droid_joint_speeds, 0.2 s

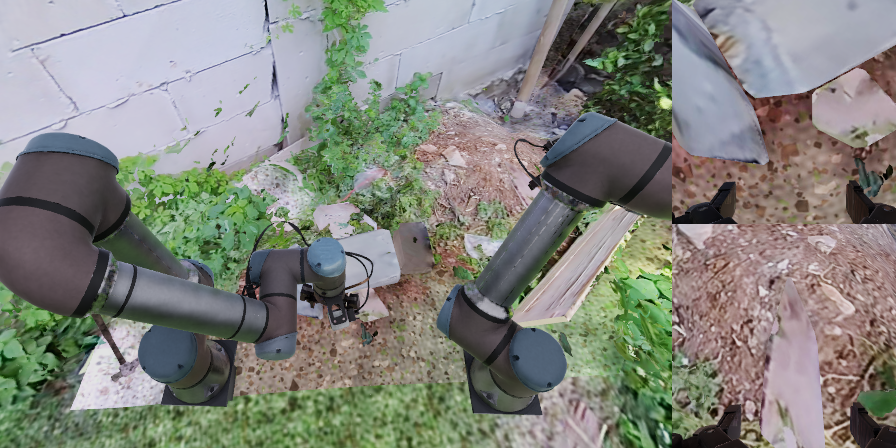R joints 51 -56 101 -146 -78 115, 632 -649 123, 27 5 -96, 46 -88 8, 87. L joints 4 -94 140 -136 -89 -254, 160 51 159, 1 1 -100, -20 -98 -1, 88. Camera -194 9 1123, 54 3 -84, 3 -100 -2

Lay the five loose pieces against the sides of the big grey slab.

[0.00, 0.00, 0.00, 0.00, 0.00, 0.00, 0.00, 0.02, -0.24, 0.16, 0.08, -0.02, 0.65, 0.00]
